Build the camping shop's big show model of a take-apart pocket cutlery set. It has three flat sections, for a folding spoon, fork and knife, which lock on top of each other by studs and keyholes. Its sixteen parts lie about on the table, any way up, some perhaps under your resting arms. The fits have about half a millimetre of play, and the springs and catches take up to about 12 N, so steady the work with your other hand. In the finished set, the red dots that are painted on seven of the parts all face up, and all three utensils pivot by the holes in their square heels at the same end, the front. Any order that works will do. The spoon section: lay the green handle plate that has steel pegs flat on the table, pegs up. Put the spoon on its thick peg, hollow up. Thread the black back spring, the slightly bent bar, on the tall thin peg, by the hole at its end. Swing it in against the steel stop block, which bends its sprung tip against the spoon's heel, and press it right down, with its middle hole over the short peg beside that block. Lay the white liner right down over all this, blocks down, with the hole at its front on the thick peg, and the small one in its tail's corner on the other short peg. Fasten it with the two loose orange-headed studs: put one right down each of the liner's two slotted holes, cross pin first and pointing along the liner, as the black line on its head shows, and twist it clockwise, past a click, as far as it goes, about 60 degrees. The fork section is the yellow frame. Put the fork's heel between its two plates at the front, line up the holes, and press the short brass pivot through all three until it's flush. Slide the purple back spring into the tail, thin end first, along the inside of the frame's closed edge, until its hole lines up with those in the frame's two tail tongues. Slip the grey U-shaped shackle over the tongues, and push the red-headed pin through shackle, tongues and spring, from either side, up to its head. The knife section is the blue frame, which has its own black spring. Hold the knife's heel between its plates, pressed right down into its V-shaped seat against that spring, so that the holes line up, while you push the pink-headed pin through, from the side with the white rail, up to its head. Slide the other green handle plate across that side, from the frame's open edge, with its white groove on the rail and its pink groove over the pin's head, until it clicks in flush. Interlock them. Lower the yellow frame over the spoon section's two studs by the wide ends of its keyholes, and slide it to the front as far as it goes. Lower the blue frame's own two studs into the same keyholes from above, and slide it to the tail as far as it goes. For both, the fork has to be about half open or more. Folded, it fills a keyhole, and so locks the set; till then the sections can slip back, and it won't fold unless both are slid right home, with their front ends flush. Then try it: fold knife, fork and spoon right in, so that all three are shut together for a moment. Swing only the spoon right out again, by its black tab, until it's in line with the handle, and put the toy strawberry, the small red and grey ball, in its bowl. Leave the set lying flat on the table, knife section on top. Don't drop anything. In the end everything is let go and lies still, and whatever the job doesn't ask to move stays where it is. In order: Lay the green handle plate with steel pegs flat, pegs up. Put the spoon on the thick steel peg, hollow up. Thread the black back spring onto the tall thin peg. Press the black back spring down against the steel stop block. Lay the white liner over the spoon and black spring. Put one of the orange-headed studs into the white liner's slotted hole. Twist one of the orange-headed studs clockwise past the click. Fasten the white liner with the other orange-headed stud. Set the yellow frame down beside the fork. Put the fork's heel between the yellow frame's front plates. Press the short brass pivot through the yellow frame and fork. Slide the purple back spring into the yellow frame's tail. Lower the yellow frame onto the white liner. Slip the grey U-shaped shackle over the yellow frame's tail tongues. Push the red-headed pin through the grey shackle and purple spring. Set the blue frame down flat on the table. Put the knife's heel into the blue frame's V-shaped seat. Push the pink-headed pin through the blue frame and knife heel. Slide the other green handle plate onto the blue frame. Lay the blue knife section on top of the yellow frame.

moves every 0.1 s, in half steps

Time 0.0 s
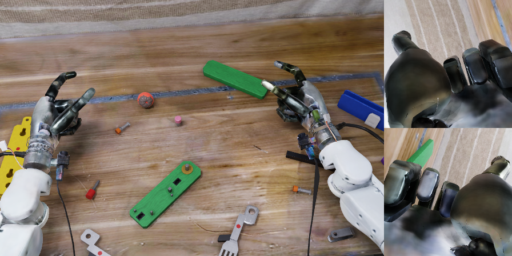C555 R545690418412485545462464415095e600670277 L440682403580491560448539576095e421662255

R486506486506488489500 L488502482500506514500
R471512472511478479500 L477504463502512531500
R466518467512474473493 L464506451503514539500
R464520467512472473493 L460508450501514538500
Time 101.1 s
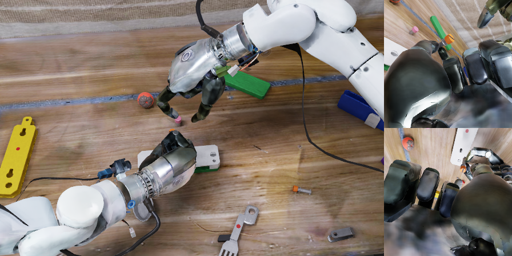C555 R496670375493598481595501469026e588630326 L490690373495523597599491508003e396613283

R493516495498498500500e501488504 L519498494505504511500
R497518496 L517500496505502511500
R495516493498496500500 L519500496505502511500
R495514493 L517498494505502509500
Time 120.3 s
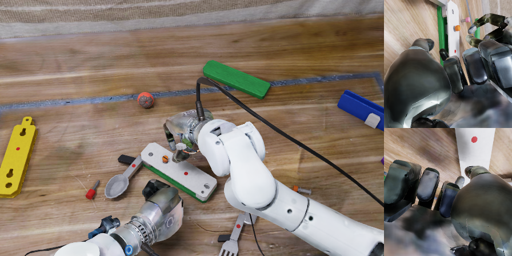C555 R489705376480598497513500401009e582668297 L481710349473556578589484542017e392619272

R549502509504488484492 L511480536487492490500
R558508504505482480491 L508492533477488489500
R552506507504488484500 L508482533487490492500
R550504507504488486500e547468512 L509478538487490490505
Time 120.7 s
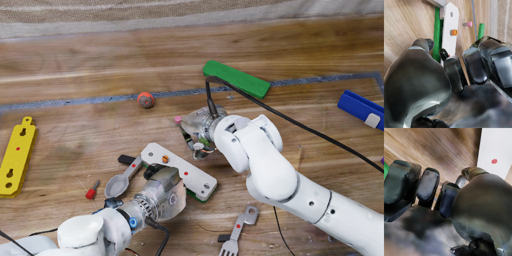C555 R500706377492600499523501403000e591664298 L482708355472569567584484552018e394616277

R560508504503482480500e557460514 L505492535477486489505
R554508507502486484500 L505484535487492492500
R516502498501494494500 L507480541487490492500
L503492537475486489500
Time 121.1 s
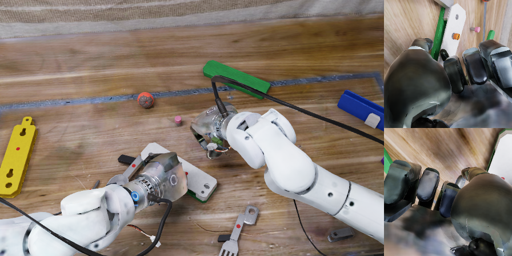C555 R507706378500600500530500405000e598659300 L483709359472581552578487562021e395614281

L505484551476484487500
R500504498 L505480557478482487500
R500504498 L503484539487490492500
R500504498e507490507 L503486535489492492500
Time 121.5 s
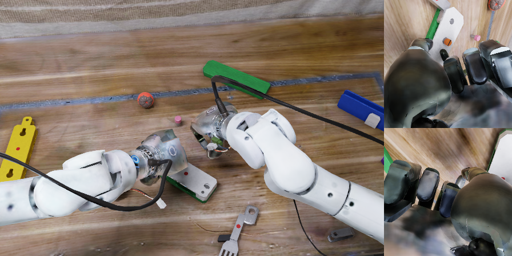C555 R507706378500600500530500404000e598659300 L483708366474590536570492571021e398611287

R500504498e507488507 L504492529483490492500
L502488534485490492500
L502486529495494495500
L499492522494496497500
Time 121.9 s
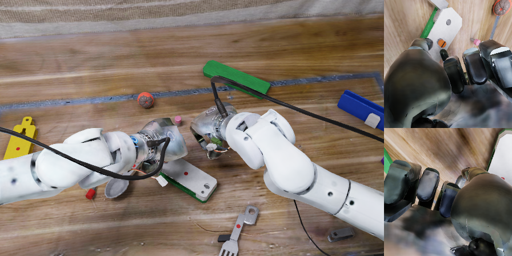C555 R507706378500600500530500405000e598658301 L484707370477594526566496575021e400610290

L502496516491494495500
L501492522491492495500e511504511
L501490524491494495500
L501496520489494494500
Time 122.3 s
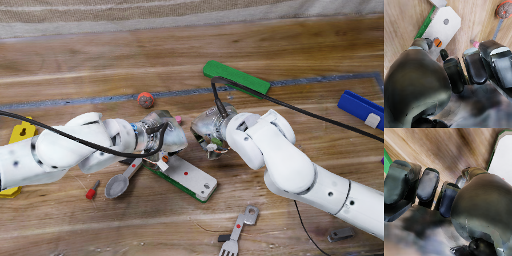C555 R507707378500600500530500405000e599657301 L484707373480596517562499578021e402610292

L500498514494496497500
Re505490507 L501496508
Re505490507
hold
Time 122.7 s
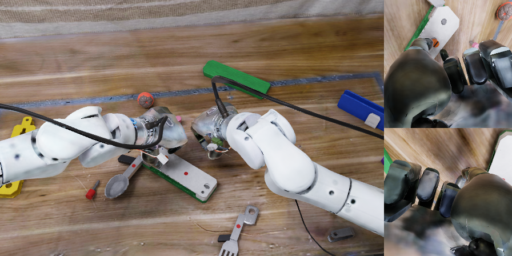C555 R507707378500600500530500404000e599656302 L484706374480597516561500579021e403611293

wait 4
L500506502
L500512502
L500516502
L500518500
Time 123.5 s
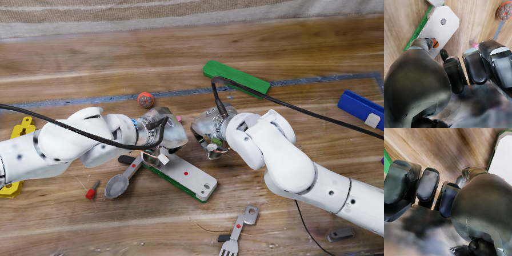C555 R507707378500600500530500405000e599656302 L485708375480597516561500579021e403611293

L498520500
L498520498
L498514498500498502478
L500508498500500500478
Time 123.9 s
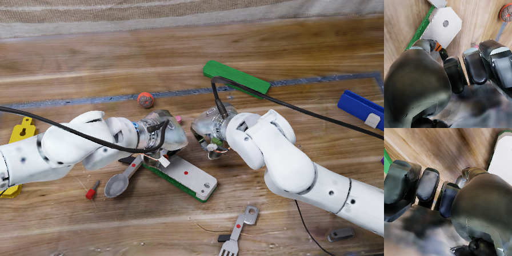C555 R507707378500600500530500405000e599656302 L484710375480597516561500579011e404612294

L500504498498500500492
L498504498498500500492
L498504498500500500492
L499504496
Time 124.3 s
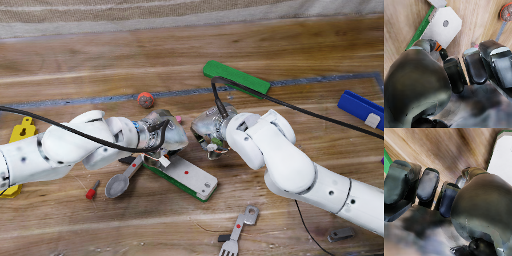C555 R507707378500600500530500405000e599656302 L485710375480597516561500579011e404612294

L499504496
L498504498498488500492
L498502498498474500492
L499504496498468500492
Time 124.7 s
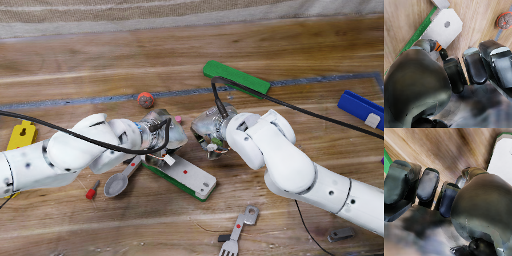C555 R507707378500600500530500405000e599656302 L484710376478597514551500586011e405614293

L503504492498470500492
L505504493498470500492
L507504493500470500492
L507504493500470498492
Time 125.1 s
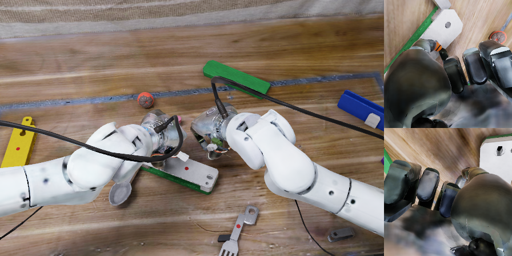C555 R507707378500600500530500405000e599656302 L483710376475596509531500595011e407618294

L507504493498470498492
L507504495498470500492
L507504495498470500492
L509504495500472500492
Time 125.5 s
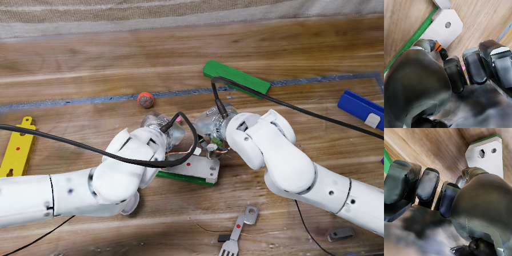C555 R507707378500600500530500405000e599656302 L483710375474596503510500600011e412623296

L507504495500470500492
L507504495500470498492
L506504497500470498492
L506504499498482500492
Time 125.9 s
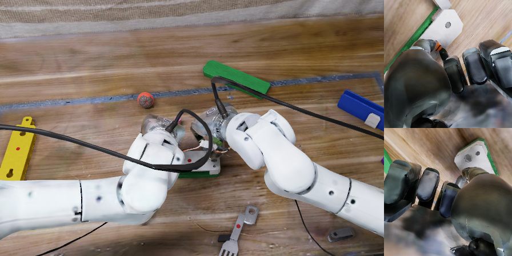C555 R507707378500600500530500405000e599656302 L484710375474597498489500599011e419626299

L506504499
Le501510494
Le497510494
L498504498
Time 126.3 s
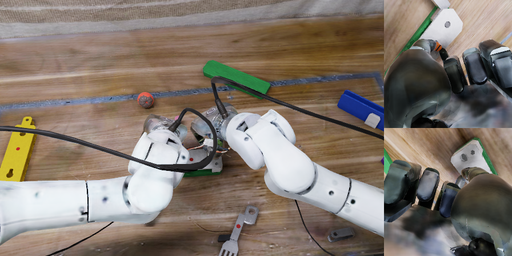C555 R507707378500600500530500405000e599656302 L485710375474597497488500599011e421628300

L496504499
L496504499
L496504499
L496504499
L496504499
L496502499
L496502497
L496502499
R503510496500504500500 L496502499
R503520492500508500500 L496502499
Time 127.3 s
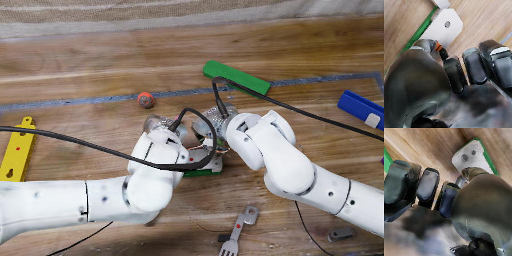C555 R508707378500600501528501404000e599657301 L485710375474597497488500599011e420628299

R502526486498508500500 L496502499
R502520488 L496502499
R503514496 L498502500
R502512500 L498502500e497512492
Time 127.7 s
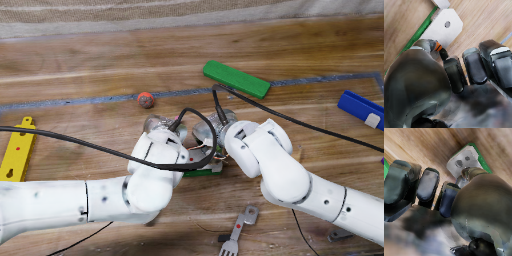C555 R508710376500600500525500403000e598658300 L485710375474597497489500599011e420628299

R502514500 Le497514490
R502514498 L498502498
R503512496
R503512494
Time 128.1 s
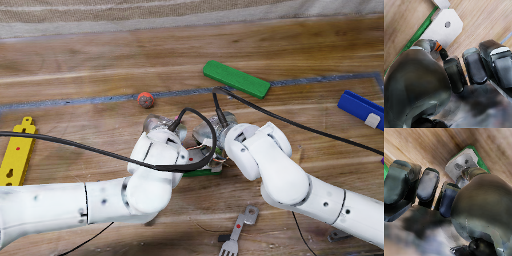C555 R508712376500600500525500403000e598659299 L485710375474597497488500599011e420629298

R503510496
R503508496
R503508496 L500504498500516500492
R503508496 L500504498500532500492
